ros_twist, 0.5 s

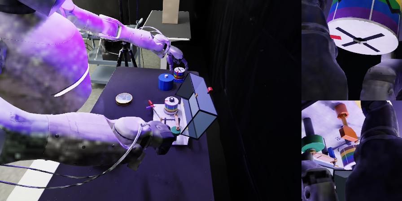R 479 -149 124, -2 28 -96, -93 -36 -9, 78, tips -59 -48 196, -59 -144 202, -27 -77 97, -7 -80 92, 12 -87 82. L 557 500 55, 19 -21 -96, 91 39 9, 80, tips -57 48 190, -58 145 197, -27 81 97, -7 82 90, 12 88 79. Camera 516 -567 653, -10 77 -63, 99 13 0

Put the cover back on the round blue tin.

right_twist: {linear: {x: 0.000, y: 0.000, z: 0.000}, angular: {x: 0.00, y: 0.00, z: 0.00}}
right_gripper: {position: 0.080}
right_thumb: {thumb_x: 0.000, thumb_y: 0.000, thumb_z: 0.000}
right_index: {index_x: 0.000, index_y: 0.000, index_z: 0.000}
right_middle: {middle_x: 0.000, middle_y: 0.000, middle_z: 0.000}
right_ring: {ring_x: 0.000, ring_y: 0.000, ring_z: 0.000}
right_little: {little_x: 0.000, little_y: 0.000, little_z: 0.000}
left_twist: {linear: {x: -0.067, y: -0.088, z: 0.099}, angular: {x: 0.02, y: 0.10, z: -0.02}}
left_gripper: {position: 0.082}
left_thumb: {thumb_x: 0.000, thumb_y: 0.000, thumb_z: 0.000}
left_index: {index_x: 0.000, index_y: 0.000, index_z: 0.000}
left_middle: {middle_x: 0.000, middle_y: 0.000, middle_z: 0.000}
left_ring: {ring_x: 0.000, ring_y: 0.000, ring_z: 0.000}
left_little: {little_x: 0.000, little_y: 0.000, little_z: 0.000}
